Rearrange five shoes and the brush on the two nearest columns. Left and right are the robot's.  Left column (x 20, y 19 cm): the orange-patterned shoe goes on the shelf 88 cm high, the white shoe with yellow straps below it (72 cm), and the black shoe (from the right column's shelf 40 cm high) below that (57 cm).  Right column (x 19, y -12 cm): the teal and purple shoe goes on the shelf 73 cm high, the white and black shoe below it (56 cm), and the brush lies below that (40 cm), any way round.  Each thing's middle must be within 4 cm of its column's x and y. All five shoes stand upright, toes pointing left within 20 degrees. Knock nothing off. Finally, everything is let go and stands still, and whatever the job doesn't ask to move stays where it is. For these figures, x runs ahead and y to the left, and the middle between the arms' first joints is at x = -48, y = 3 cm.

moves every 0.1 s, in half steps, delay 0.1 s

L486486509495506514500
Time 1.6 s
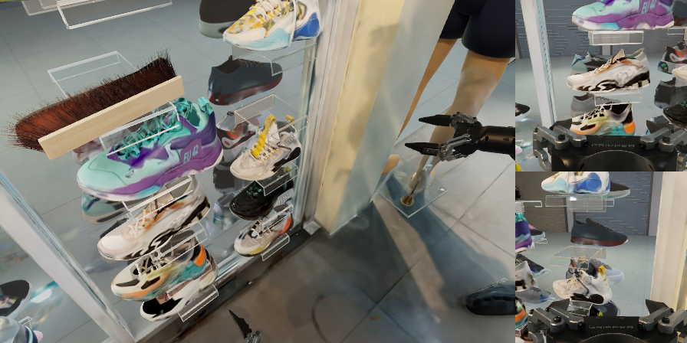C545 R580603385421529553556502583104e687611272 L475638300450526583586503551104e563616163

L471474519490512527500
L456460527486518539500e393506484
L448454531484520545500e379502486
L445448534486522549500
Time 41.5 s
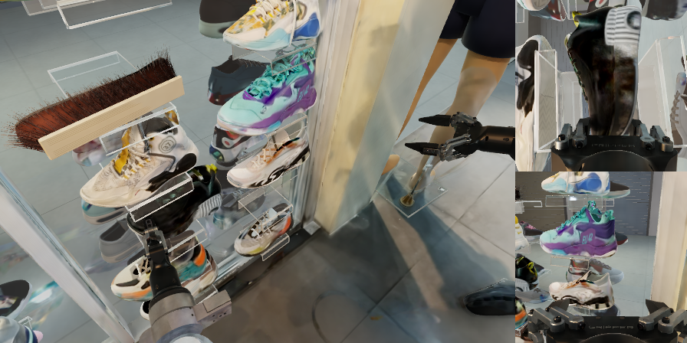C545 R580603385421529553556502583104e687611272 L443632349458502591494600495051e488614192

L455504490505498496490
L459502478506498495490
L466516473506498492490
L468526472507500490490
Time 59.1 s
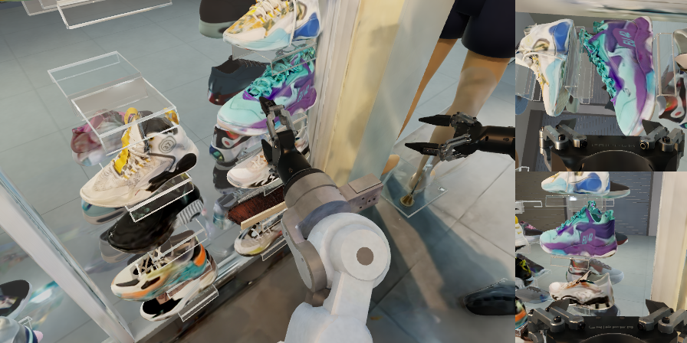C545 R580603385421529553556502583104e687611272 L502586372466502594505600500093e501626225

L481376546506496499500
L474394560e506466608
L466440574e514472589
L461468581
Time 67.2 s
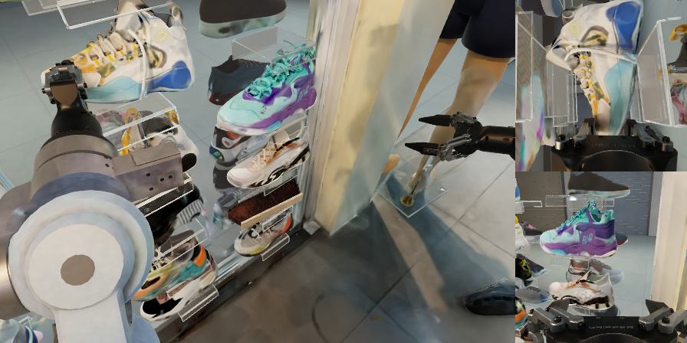C545 R580603385421529553556502583104e687611272 L436553351458499591493600498039e485616219

L477534484510500483490
L485534489512500484490
L492534494508500486490
L498526499505500489490
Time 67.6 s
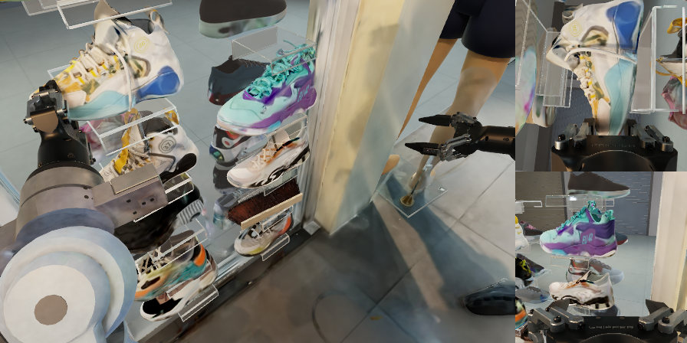C545 R580603385421529553556502583104e687611272 L432559347457497590504600505039e490620216

L500512500504500495490
L500506503
L500506503
L500506503
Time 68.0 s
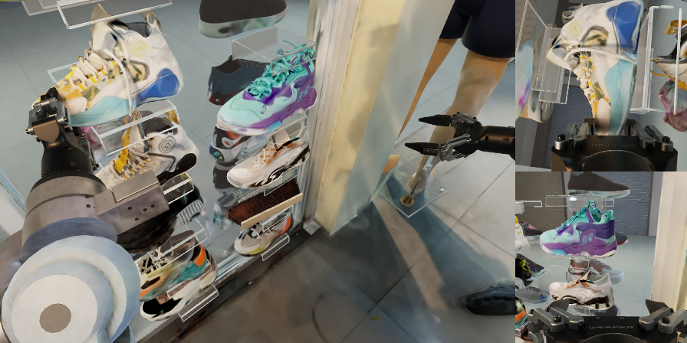C545 R580603385421529553556502583104e687611272 L431561347457496590507600507039e492621216

L500506503
L500506503
L502506501
L502506501
L502504501
L502504501
L502504501
L502504501
L500504500
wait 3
L500504500500500500540
L500504500500500500540
L502502501500500500540
L500492500502500501530
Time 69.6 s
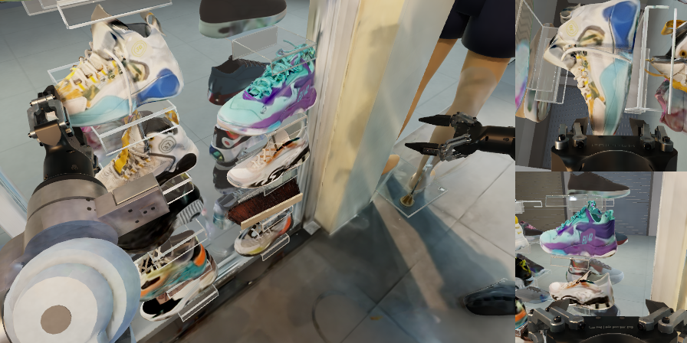C545 R580603385421529553556502583104e687611272 L431562347457497590507600507068e492622216

L500492500502500501515
L500492500500500500508
L500494500
L498496499
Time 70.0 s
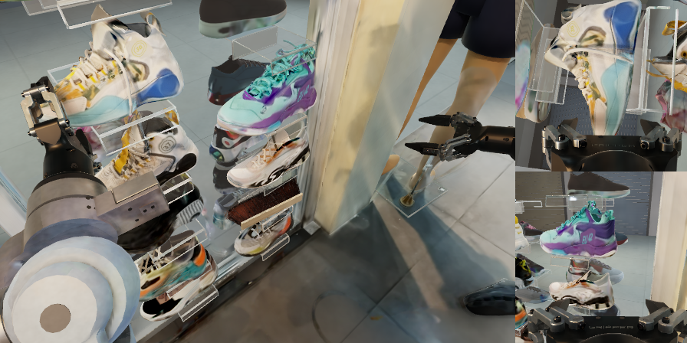C545 R580603385421529553556502583104e687611272 L432562347457497590507599507089e492621216

hold
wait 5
L510500480
L519502460
L533502430
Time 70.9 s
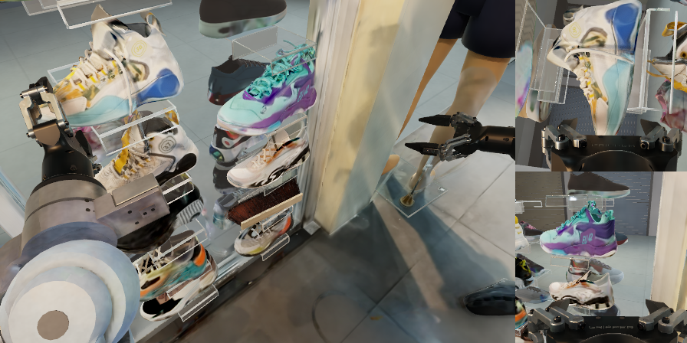C545 R580603385421529553556502583104e687611272 L433561345458497591508599507090e493622213

L543502410
L546500403
L546502403
L535502424
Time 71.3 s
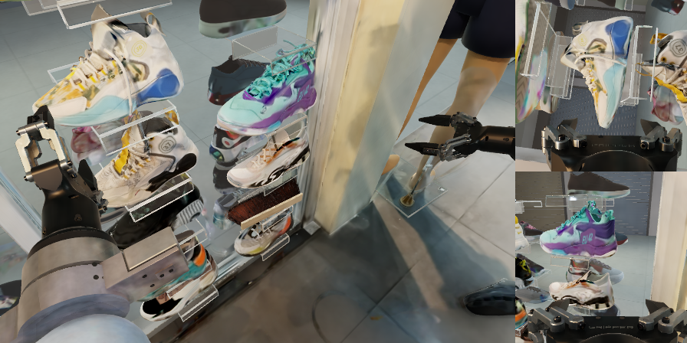C545 R580603385421529553556502583104e687611272 L441562328458497591508599507090e500624200

L524502446
L512500474
L504500491e503496482
Le498496489
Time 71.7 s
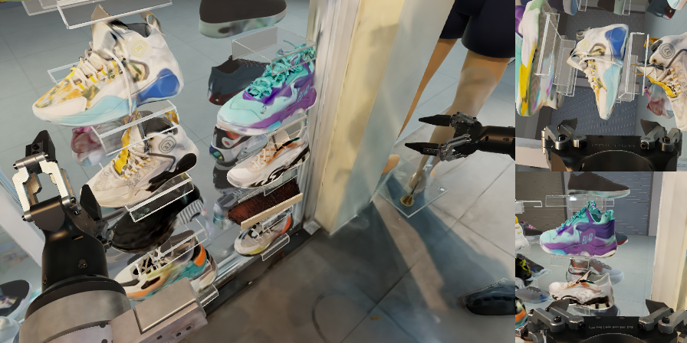C545 R580603385421529553556502583104e687611272 L444562319457497590507599507090e506625192

hold
hold
hold
hold
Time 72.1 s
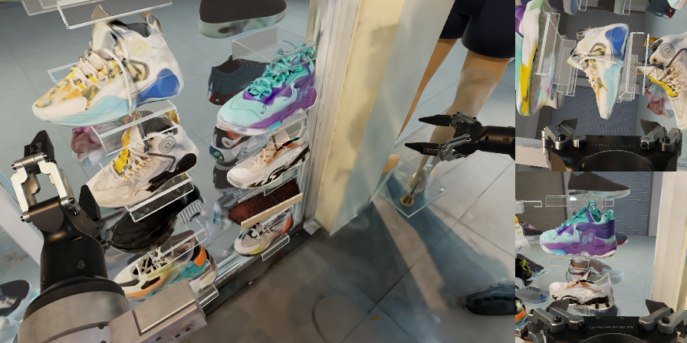C545 R580603385421529553556502583104e687611272 L444562319457497590507600507090e505624190

hold
hold
hold
hold
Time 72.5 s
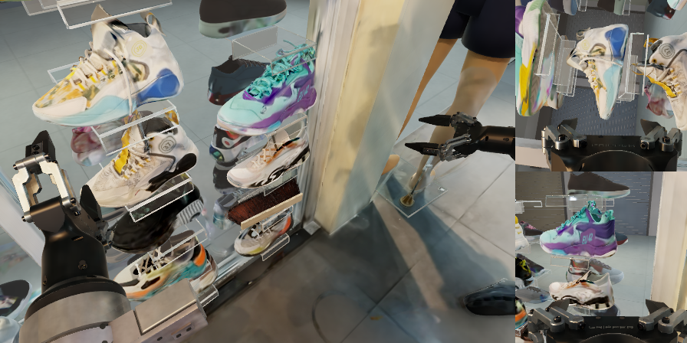C545 R580603385421529553556502583104e687611272 L445562319457497590507600507090e505624190

hold
hold
hold
hold
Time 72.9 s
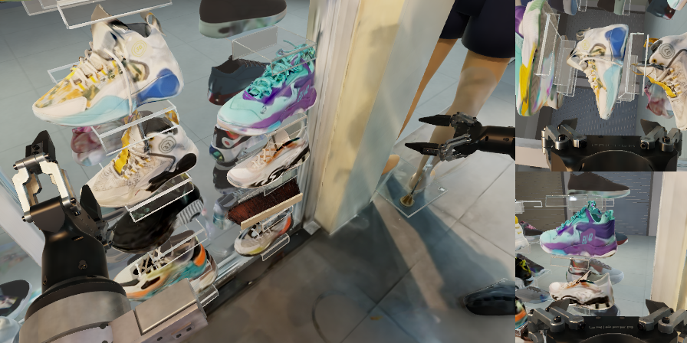C545 R580603385421529553556502583104e687611272 L445562319457497590507600507090e505624190

hold
hold
hold
hold
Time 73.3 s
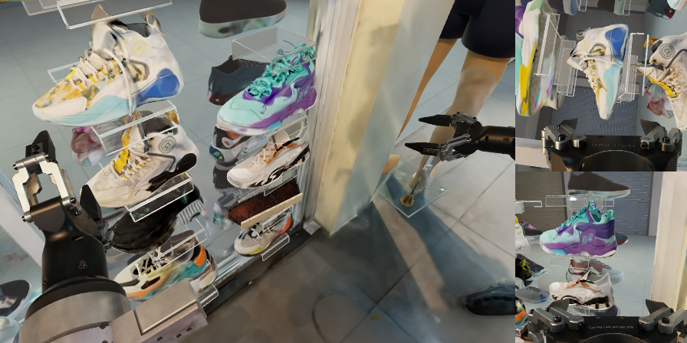C545 R580603385421529553556502583104e687611272 L445562319457497590507600507090e505624190

done
